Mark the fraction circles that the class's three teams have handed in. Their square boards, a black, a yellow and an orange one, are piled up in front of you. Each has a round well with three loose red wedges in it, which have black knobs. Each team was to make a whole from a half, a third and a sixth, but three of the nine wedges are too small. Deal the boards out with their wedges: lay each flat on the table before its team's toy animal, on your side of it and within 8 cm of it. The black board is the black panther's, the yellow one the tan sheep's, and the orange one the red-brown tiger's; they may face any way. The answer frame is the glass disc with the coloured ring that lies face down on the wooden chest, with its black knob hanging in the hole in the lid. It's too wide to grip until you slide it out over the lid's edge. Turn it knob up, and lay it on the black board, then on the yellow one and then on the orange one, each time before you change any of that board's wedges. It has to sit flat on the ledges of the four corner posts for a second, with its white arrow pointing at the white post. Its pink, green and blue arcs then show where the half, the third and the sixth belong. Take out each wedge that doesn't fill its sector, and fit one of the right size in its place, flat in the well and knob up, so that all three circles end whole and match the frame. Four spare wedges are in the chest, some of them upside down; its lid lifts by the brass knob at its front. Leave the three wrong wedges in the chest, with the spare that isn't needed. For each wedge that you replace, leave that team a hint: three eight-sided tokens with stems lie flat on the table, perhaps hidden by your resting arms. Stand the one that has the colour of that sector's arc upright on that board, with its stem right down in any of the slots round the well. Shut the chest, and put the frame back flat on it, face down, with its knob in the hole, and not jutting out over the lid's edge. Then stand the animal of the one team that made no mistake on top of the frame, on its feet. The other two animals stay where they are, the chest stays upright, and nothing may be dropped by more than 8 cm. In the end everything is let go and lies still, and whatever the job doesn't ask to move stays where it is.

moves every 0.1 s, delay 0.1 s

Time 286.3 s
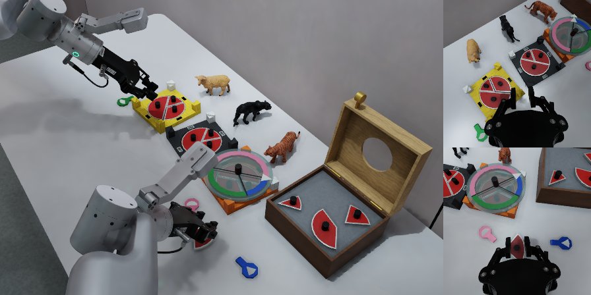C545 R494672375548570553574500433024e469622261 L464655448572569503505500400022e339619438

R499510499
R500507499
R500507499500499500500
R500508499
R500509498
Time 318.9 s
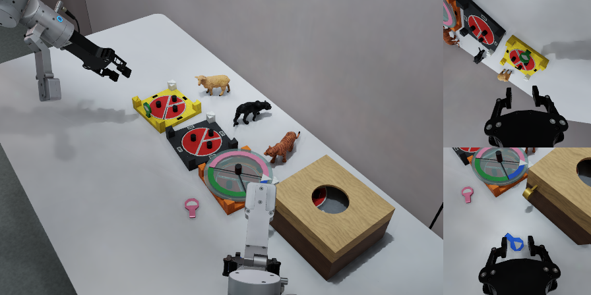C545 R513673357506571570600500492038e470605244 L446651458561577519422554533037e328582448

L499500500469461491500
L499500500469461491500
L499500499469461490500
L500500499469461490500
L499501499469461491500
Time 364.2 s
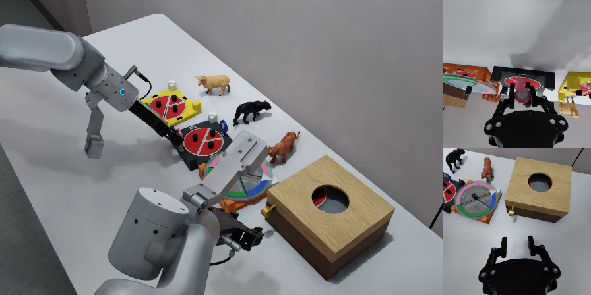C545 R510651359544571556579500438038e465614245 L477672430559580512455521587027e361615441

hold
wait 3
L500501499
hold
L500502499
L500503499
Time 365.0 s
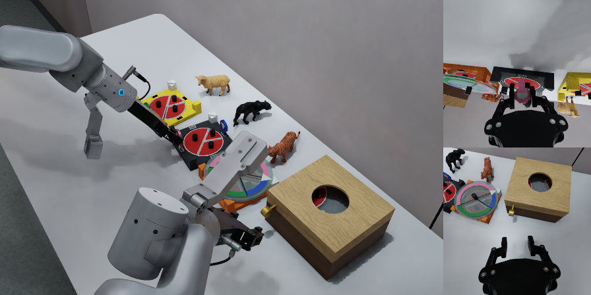C545 R510651359544571556579500438038e465614245 L476672430559580512454521587027e361615441

L500504499
L500504500
L500504500
L500504500
L500505499
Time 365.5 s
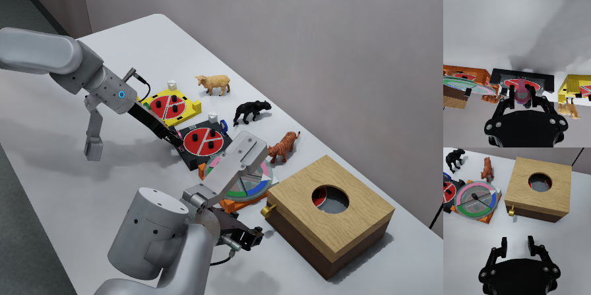C545 R510651359544571556579500438038e465614245 L476673430559580512455521587027e361616441

L500505499
L500505499
L499505499
L500500500
hold
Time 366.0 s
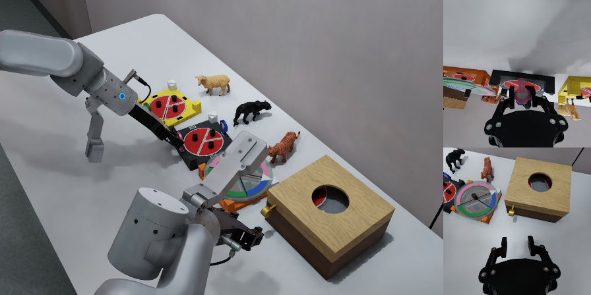C545 R510651359544571556579500438038e465614245 L477674430559580512455521587027e361616441

hold
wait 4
L501501500
L501502500
L501503501
L501503501
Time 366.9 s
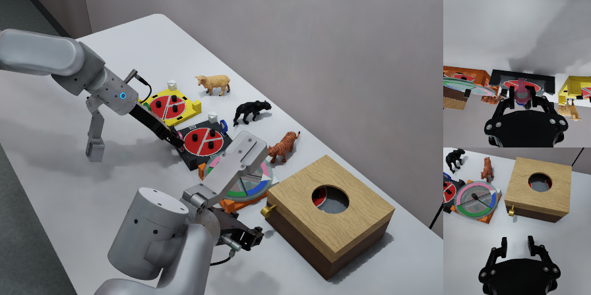C545 R510651359544571556579500438038e465614245 L477674430559580512455521587027e361616441

L501503501
L501503502
L500500500
L500500500
hold
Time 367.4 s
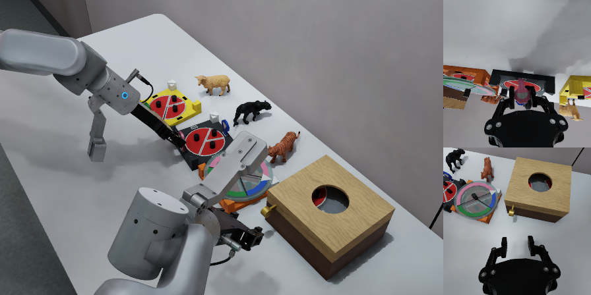C545 R510651359544571556579500438038e465614245 L478674430559580512455521587027e362616440

hold
hold
L500498500
L501496500
L502492500
L502489500
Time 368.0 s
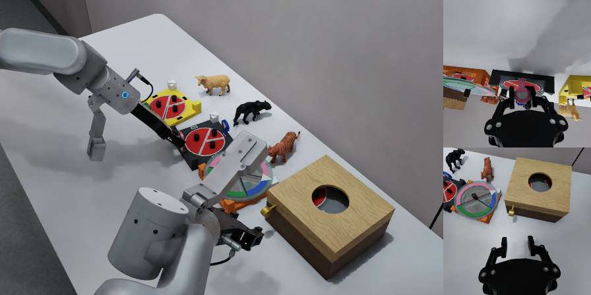C545 R510651359544571556579500438038e465614245 L477674430558580512454520587027e362616441

L501492499
L499497499499501498490
hold
L498500501
L500498500
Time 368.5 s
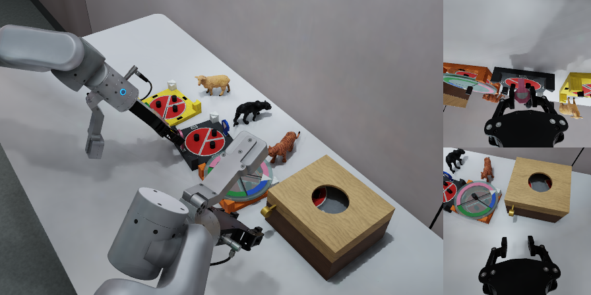C545 R510651359544571556579500438038e465614245 L477672430559580510455522587027e361615441

L501498500
L501498501
L501498501
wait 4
L500501500
L499502500
L499503500
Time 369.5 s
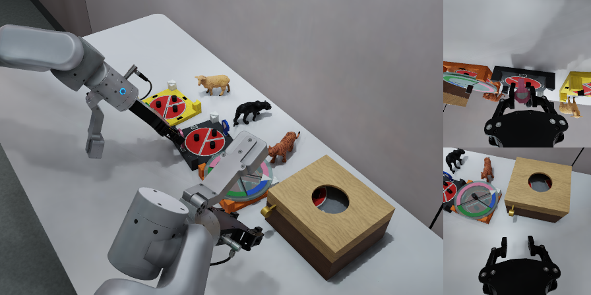C545 R510651359544571556579500438038e465614245 L477672430560579510455522587027e361615441

L499503500
L500504499
L500505500
L500505500
L499505500
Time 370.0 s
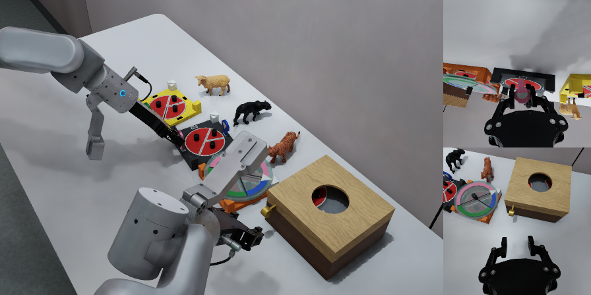C545 R510651359544571556579500438038e465614245 L477673430560579510456522587027e361616441

L500505499
L500505500
L499505500
L499505499
L499506499
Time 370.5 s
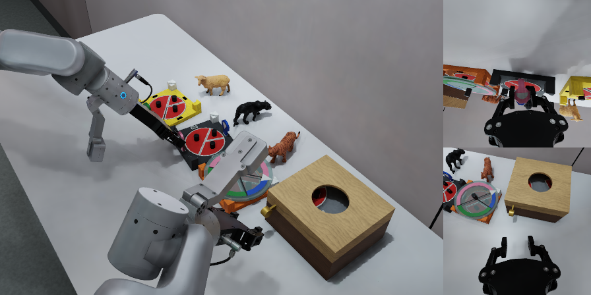C545 R510651359544571556579500438038e465614245 L478674430560579511456522587027e361616441

L500500500
L500500500500500500490
hold
hold
hold
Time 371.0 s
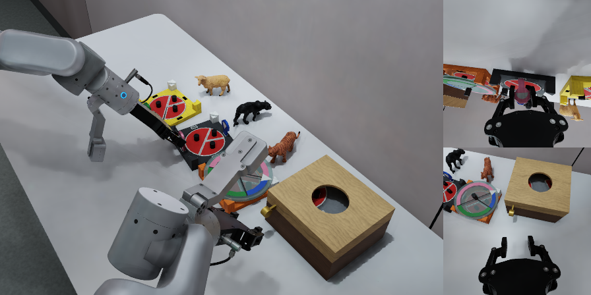C545 R510651359544571556579500438038e465614245 L478674430561579511456522587027e361616441

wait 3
L500502500500500501490
L500503500500500502490
L501503501
L501503502
L499504503501500502490
L497504504502500502490
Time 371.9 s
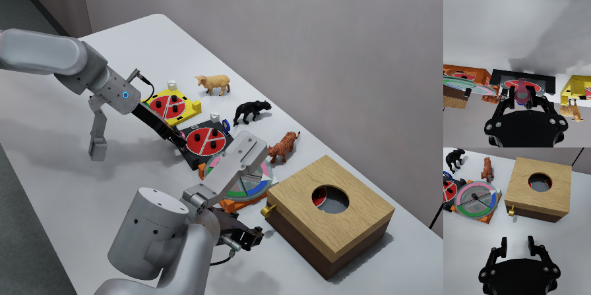C545 R510651359544571556579500438038e465614245 L478674430560580511456522587027e362616440

L497505502506499504490
L497507501510499506490
L499508498512500507490
L503504494513501507490
L502505495508500505490
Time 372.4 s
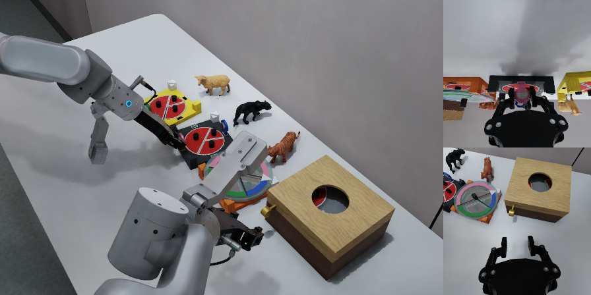C545 R510651359544571556579500438038e465614245 L478675431553582523454505589027e366617439

L500500500500500500490
L500500500500500500490
hold
hold
hold
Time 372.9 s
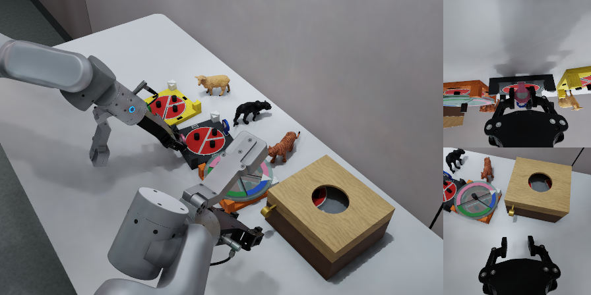C545 R510651359544571556579500438038e465614245 L478675430551581527454500589027e370617438

hold
hold
L500500500500500500514
L500500500500500500512
L500500500500500500510
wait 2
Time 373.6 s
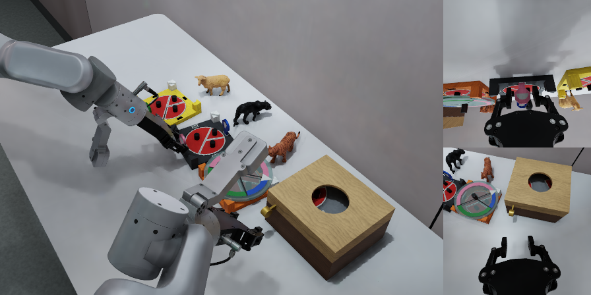C545 R510651358544571556579500438038e465614245 L478676430551581527454500589037e370617438

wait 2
L502492501
L503485501
L504471499
L503461496499501499500
L515458490494502496500
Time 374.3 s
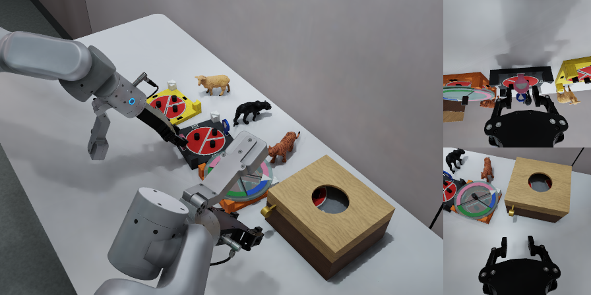C545 R510651358544571556579500438038e465614245 L478669430550582526454500589037e371615438

L525461486491502494500
L530480481489503494487e516490500
L532496479488504494487e515495497
L523505487492502496490
L515517491495501498500
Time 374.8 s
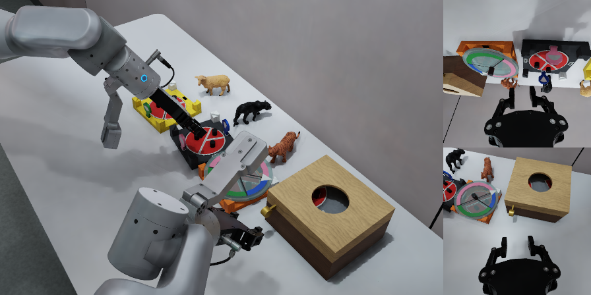C545 R510651358544571556579500438038e465614245 L490658421559580509459520589026e376612438

L511529492495501498500
L505527495497501500500
L500514498485482500500
L500502499472464498500
L498503498467458498500
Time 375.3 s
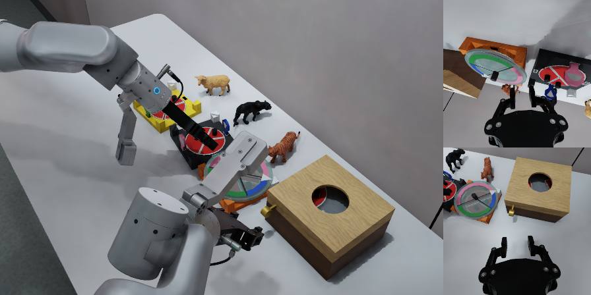C545 R510651358544571556579500438038e465614245 L495666419561579505446537576024e378617434

L498504496467459498500
L499503495467459498500
L499503495466458498500
L499502494466458498500e501517482
L498502494466459498500e501515482
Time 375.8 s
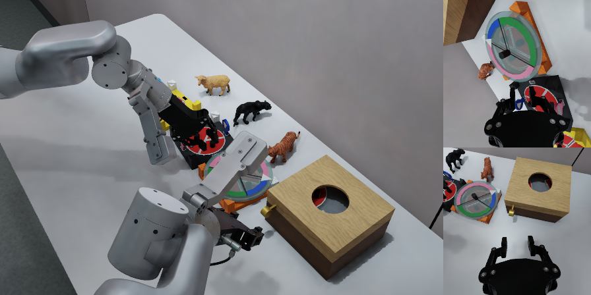C545 R510651358544571556579500438038e465614245 L495666420561579505422561487024e377629424

L499501497468459498500
L500501497467458498500
L501501494467459497500
L500502495466458497500
L509502487475477497500
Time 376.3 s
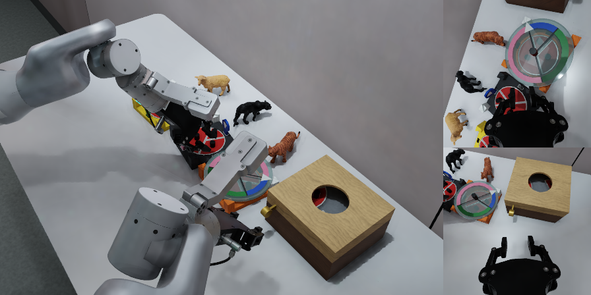C545 R510651358544571556579500438038e465614245 L495666420561579506467531411024e380637411

L520500479484496496500
L524499481489503496500
L522497486491502496500
L518496489493501497500
L514497490495501498500e508494502
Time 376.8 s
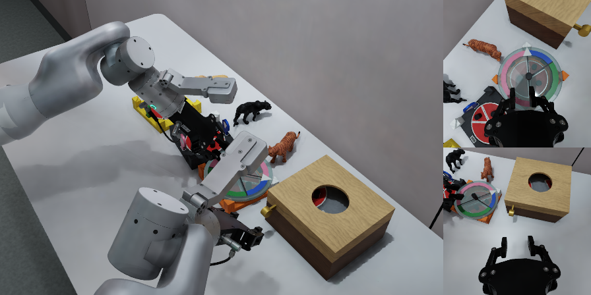C545 R510651358544571556579500438038e465614245 L503666412565575491477509403024e387638400

L512497493496501498500e506495505
L508499497497501499500
L507499497497501499500
L507498495
L507498495498501498500
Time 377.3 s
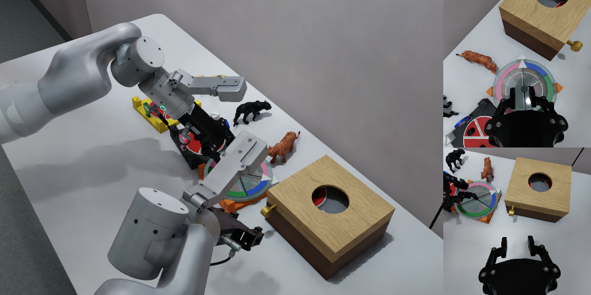C545 R510651358544571556579500438038e465614245 L508665409567573485475503403024e390636401

L507498496497501498500
L506500497e501496507
L504499498e500497508
hold
L500500502
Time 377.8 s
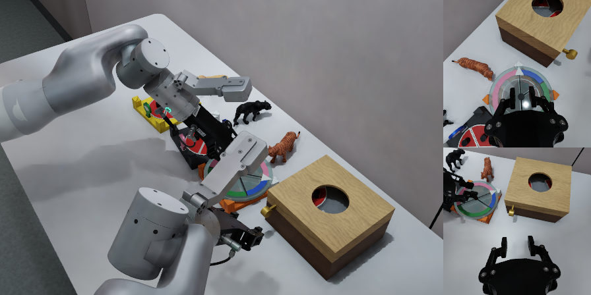C545 R510651358544571556579500438038e465614245 L511665407568571482474500403024e391635401

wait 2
L499506501
L499511500
L498513499
L499511499
L500507499e496500506
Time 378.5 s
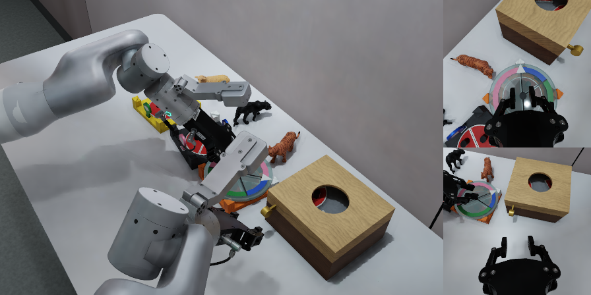C545 R510651358544571556579500438038e465614245 L511668408568571482474501403024e391636401

L499507499e496500508
L499508502
L500508501
L500507499
L499504498
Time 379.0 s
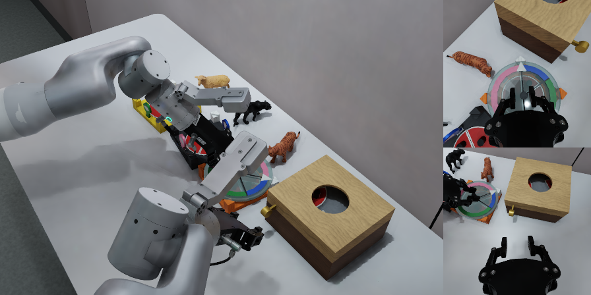C545 R510651358544571556579500438038e465614245 L511671408568571482474501403024e390636403

L499503498e497500504
L500501498e498500504
hold
L500499500500500499476
L500500500499500499476
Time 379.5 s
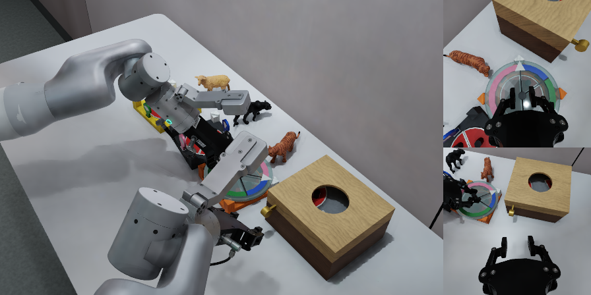C545 R510651358544571556579500438038e465614245 L511672407568571482474500403020e389636404

L500500499499500500485
L500501500500500500488
L500501500500500500488
L500500499500500500488
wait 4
R496501506505498494487 L500498500
R491502511511495489487 L501495500
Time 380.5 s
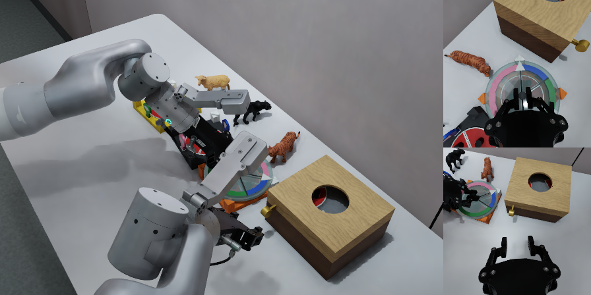C545 R510650359545568557579499438037e464614244 L511672407568571482475500403013e389636404

R482508512512492489491 L502490500
R483509511511492488500 L503486500
R484509512511493488500 L501475496e500495510
R484510511511493488500 L498468491e498496510
R486510510510493489500 L497465486
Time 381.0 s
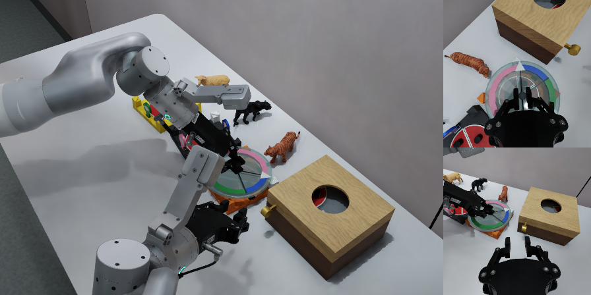C545 R505650366551541575585491447026e459614238 L510667405567572481475498403013e389635405

R487510509509494491500 L497468484
R491508507507496493500 L498473484
R492508507506496494500 L498479487
R492505507507496494500 L499483489
R493506506506496494500 L499485490
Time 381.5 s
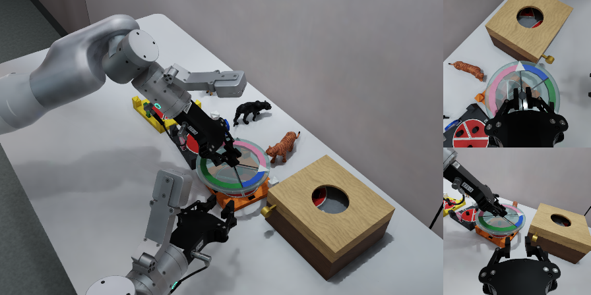C545 R500652371549520585587485454026e456618238 L508656399567572482475499403013e389635406

R494506505504497495500 L499487492
R497504503502499498500 L500490495e500497505
R496503504503498497500 L501494499e500497506
R495502505505497495500 L502495502
R494505505505497495500 L502495502
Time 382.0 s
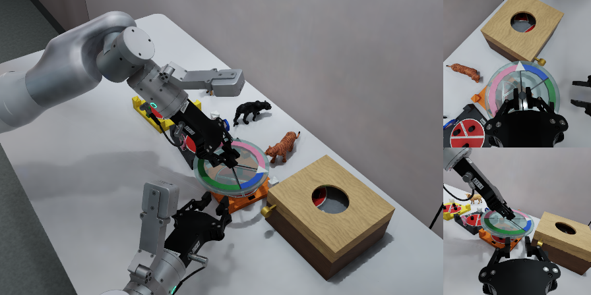C545 R498652373546509588588480456026e455621240 L507653395567571482474499403013e389634406

R494505505505497495500 L502496501
R495505505504497496500 L502496501
R497504503494499481500 L502496501
R499502502484500465500 L501496501
R500500501481500460500 L501498501
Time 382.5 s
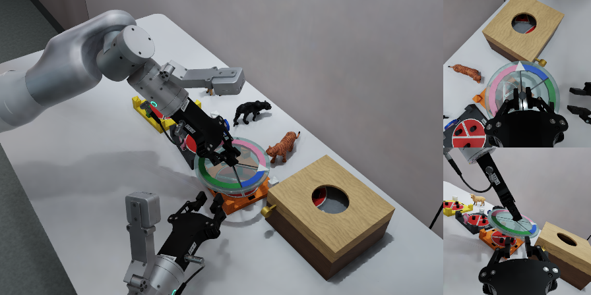C545 R496654375543500590582459461026e454624242 L507652396568571482474500403013e390634406

R501500500481500460500
R500499500481500460500e504497500 Le499497507
R499499500481500459500e503497500 Le499497508
R500500500481500460500 L499501502
R500501500481500460500
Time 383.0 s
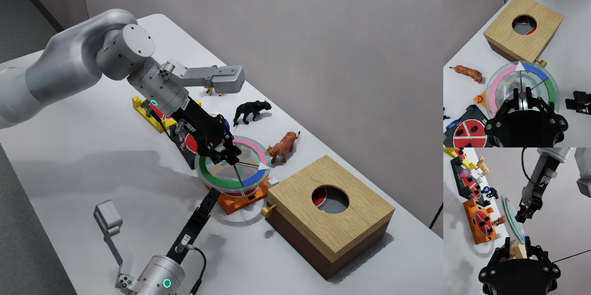C545 R496654375543500590527405487026e457622243 L507652396568571482475500403013e389633408

R500499500489500477500
R499500500497500495500
hold
hold
hold
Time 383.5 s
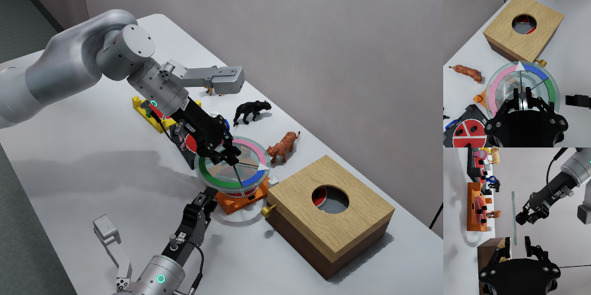C545 R496654375543500590500400500026e459620243 L507652396568571482474500403013e389633408

hold
hold
R503500507
R505501512
R506500513
R504500509
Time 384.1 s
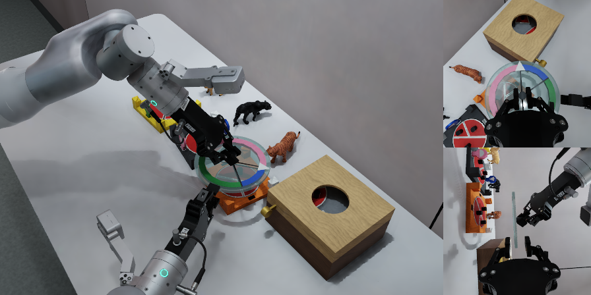C545 R497654378543500590500400500026e459622245 L507652396568571482474500403013e389633408

R503500508
R502501508
R502501508
R503501507
R502500506
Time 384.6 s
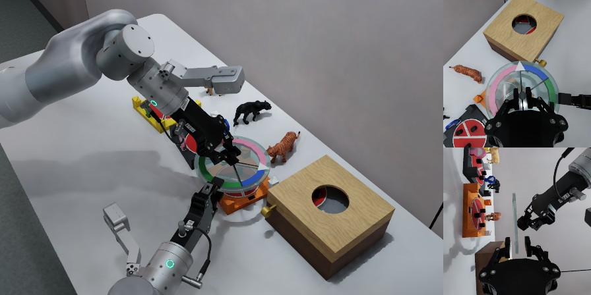C545 R499654381543500590500400500026e460624248 L507652396568571482474500403013e389633408

R502500506
R501500504
R500501502
hold
hold
